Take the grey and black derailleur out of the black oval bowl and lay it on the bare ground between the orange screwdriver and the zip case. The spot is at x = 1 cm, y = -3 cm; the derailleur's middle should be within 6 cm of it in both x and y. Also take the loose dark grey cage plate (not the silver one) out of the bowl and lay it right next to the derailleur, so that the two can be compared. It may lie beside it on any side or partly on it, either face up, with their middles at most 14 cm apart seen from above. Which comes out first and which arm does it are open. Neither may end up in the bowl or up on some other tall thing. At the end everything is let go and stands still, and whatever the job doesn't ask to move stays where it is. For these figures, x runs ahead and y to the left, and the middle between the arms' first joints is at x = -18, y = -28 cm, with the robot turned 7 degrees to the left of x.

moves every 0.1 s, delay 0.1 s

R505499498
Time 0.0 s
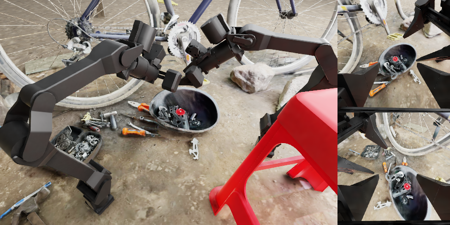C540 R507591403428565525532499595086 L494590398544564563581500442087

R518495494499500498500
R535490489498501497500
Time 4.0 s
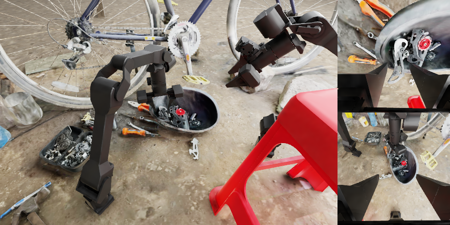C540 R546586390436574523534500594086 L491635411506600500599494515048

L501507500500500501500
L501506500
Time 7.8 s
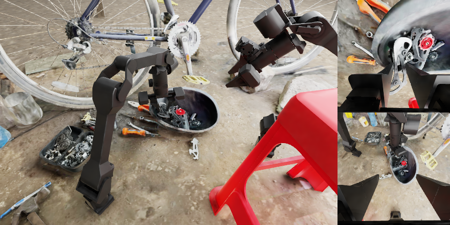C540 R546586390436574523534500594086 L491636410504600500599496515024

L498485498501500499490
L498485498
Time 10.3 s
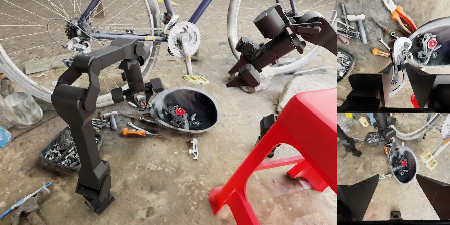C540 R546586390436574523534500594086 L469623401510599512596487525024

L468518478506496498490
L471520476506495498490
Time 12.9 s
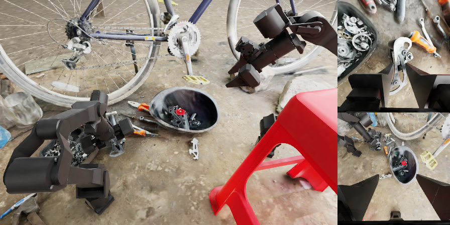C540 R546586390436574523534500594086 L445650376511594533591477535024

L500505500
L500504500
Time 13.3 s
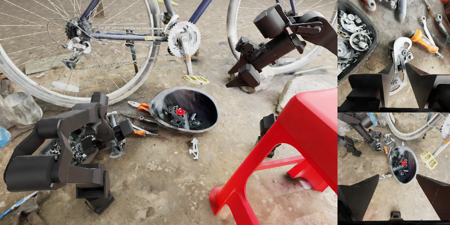C540 R546586390436574523534500594086 L445651376511594533591477535024

hold
hold
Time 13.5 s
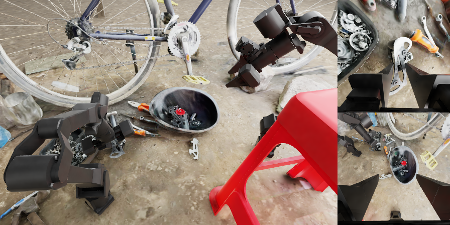C540 R546586390436574523534500594086 L445651376511594533591477535024

L500500500500500500531
L500500500500500500531
L500500500500500500528
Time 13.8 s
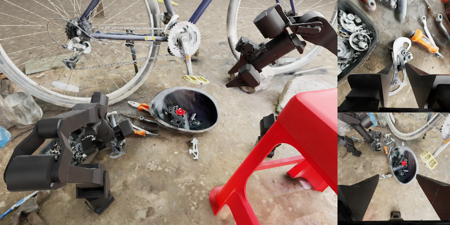C540 R546586390436574523534500594086 L445651377511594533591477535037

L500500500500500500507
hold
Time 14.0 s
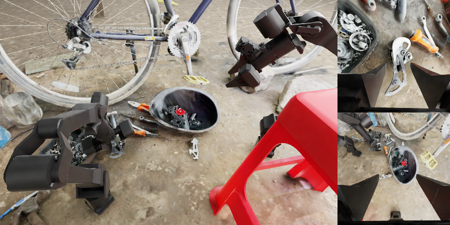C540 R546586390436574523534500594086 L445651377511594533591477535056

hold
hold
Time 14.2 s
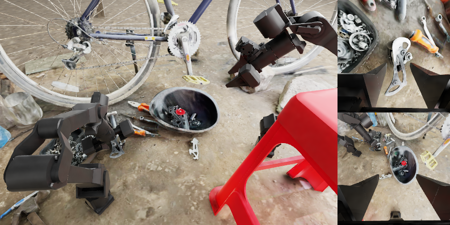C540 R546586390436574523534500594086 L445651377511594533591477535055

hold
L499495498
L499489496
L499486495
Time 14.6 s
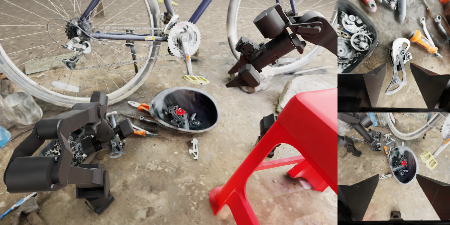C540 R546586390436574523534500594086 L444650376511594533591477535055

L499491496
L500491497
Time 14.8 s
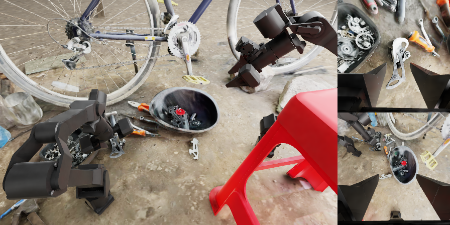C540 R546586390436574523534500594086 L444647375511594533591477535055

L500488497
L500485497
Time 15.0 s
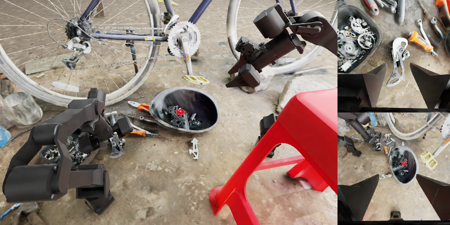C540 R546586390436574523534500594086 L444646375511594533591477535055

L499485496
L500488497
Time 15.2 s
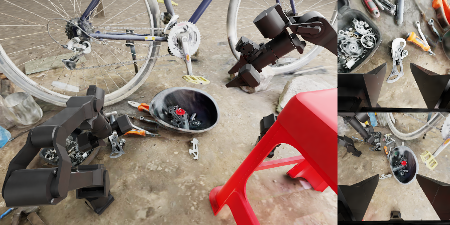C540 R546586390436574523534500594086 L444643374511594533591477535055

L500495499
hold
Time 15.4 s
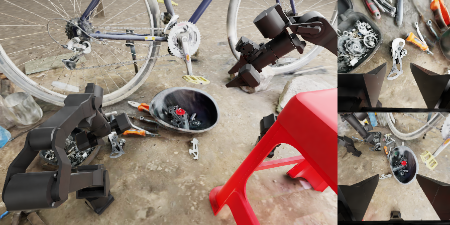C540 R546586390436574523534500594086 L444641374511594533591477535055

hold
hold
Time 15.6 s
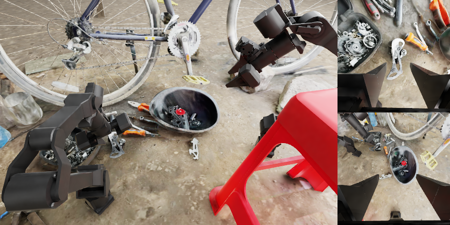C540 R546586390436574523534500594086 L444640374511594533591477535055

hold
L501498502
L504494507498499500500
L509488516497498499500
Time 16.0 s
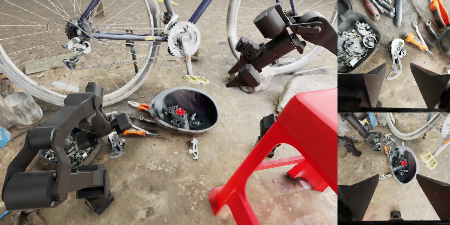C540 R546586390436574523534500594086 L445640374511594533591477535055

L515484525496496499500
L523482533496495499500
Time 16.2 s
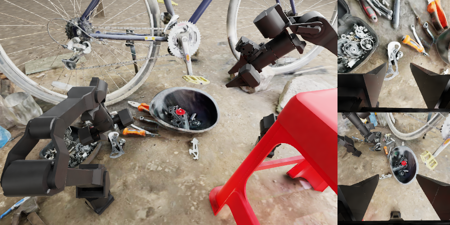C540 R546586390436574523534500594086 L447637378511595531590477537055

L532482538495495500500
L541485541495494501500
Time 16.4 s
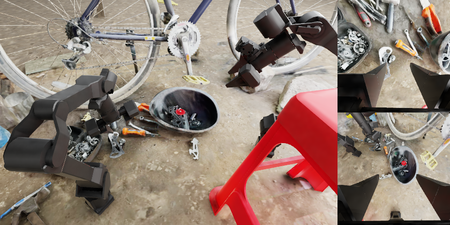C540 R546586390436574523534500594086 L452634385510595528589478541055

L550489542496494501500
L558495540497493501500
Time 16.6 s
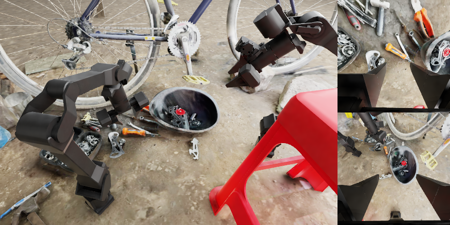C540 R546586390436574523534500594086 L461632393508597525587481545055

L565501535497494502500
L568506529498494502500
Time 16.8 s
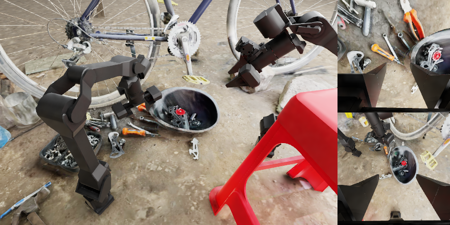C540 R546586390436574523534500594086 L473631401506597523585483549055

L567510521499494502500
L562513513500495501500
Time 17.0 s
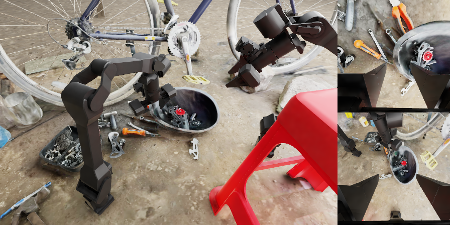C540 R546586390436574523534500594086 L487633406503598522584486553055

L553513507500496501500
L541511502500497501500
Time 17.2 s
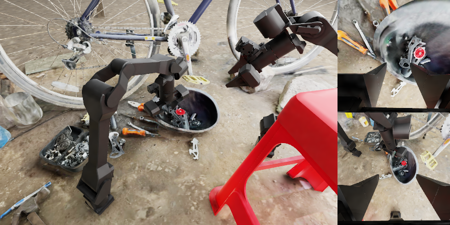C540 R546586390436574523534500594086 L499636408501598522582487556055

L524507501
L509503500
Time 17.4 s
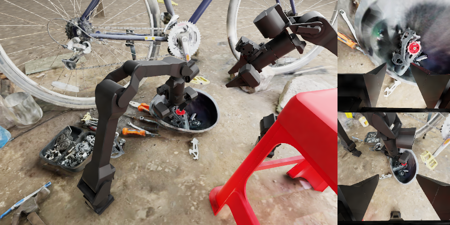C540 R546586390436574523534500594086 L506639408500598522581488557055

L502500501
hold
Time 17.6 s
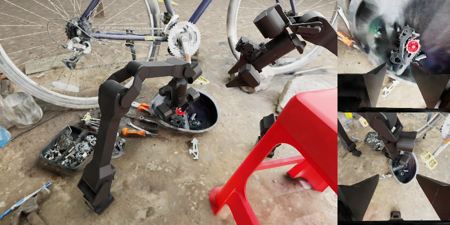C540 R546586390436574523534500594086 L508639408499598522581488557055

hold
hold
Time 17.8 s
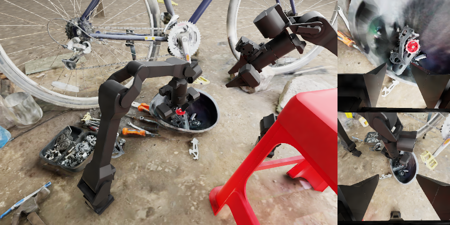C540 R546586390436574523534500594086 L508639408499598522581488557055

hold
L499505501501499499500
L498509502501499498500
L498511502500499497500
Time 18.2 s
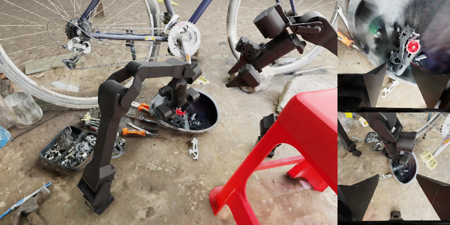C540 R546586390436574523534500594086 L507640408500597523581487558055

L498509502500499497500
L498508503501499497500
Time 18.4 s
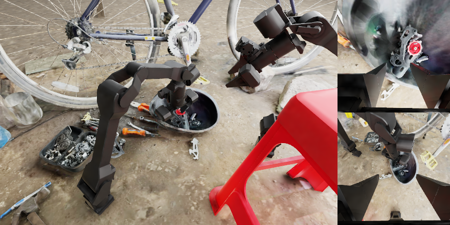C540 R546586390436574523534500594086 L507643409501597523580485559055

L499506501
L500505501
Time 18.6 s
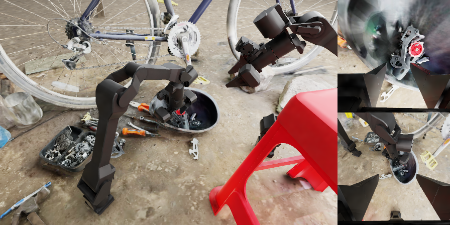C540 R546586390436574523534500594086 L506644409503597523579484559055

L501505501
L500506502
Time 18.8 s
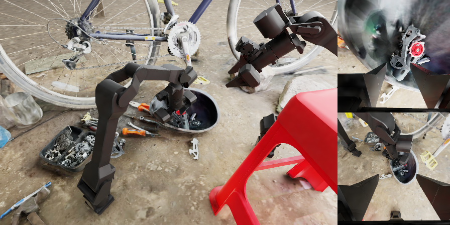C540 R546586390436574523534500594086 L506645409503597523579483559055

L500505502
L500505501
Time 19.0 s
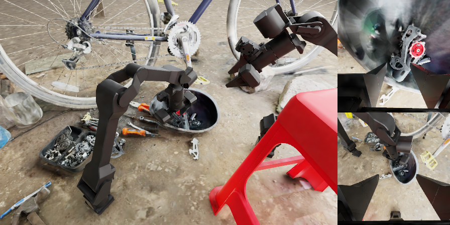C540 R546586390436574523534500594086 L506646410503597523579483559055

L500505501500500499500
L500505501
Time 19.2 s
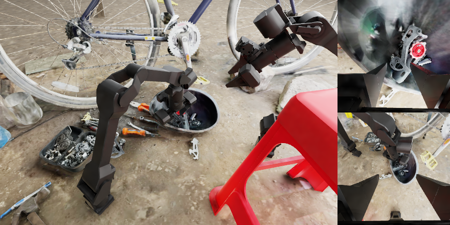C540 R546586390436574523534500594086 L506647410504597523579483559055

L500504500
L500503501
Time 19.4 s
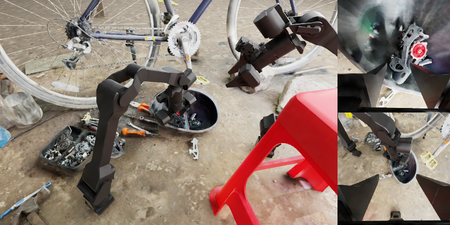C540 R546586390436574523534500594086 L506648410504597523579482559055

L500504501
L501504501
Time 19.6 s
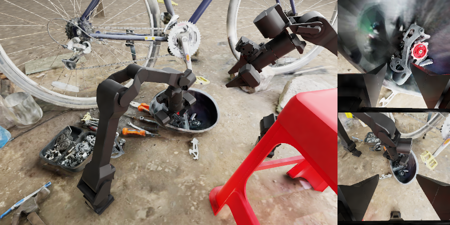C540 R546586390436574523534500594086 L506649410504597523579482559055

L501504501
L500504501
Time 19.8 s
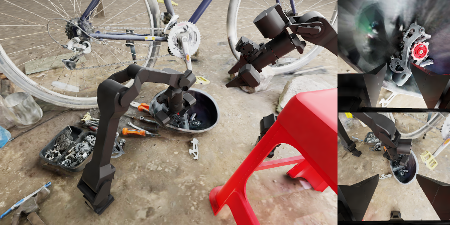C540 R546586390436574523534500594086 L506650410504597523579482559055

L500505501
L501505501
